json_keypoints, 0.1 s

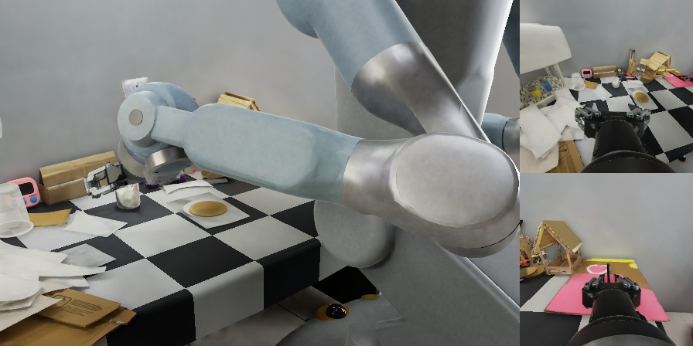R 510 -306 24, 93 3 -38, 3 -100 0, 27. L 295 330 129, 77 -22 -59, -24 -97 5, 104. Camera -520 735 484, 72 -61 -34, -64 -77 1
{"right": {"points": [398.8, -309.6, 68.8, 509.2, -282.8, 23.7, 510.6, -329.8, 23.7]}, "left": {"points": [201.9, 356.2, 200.3, 279.8, 269.7, 131.9, 309.8, 389.5, 126.3]}}

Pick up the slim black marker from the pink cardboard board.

{"right": {"points": [398.7, -308.6, 66.9, 509.1, -282.2, 21.8, 510.6, -327.8, 21.8]}}
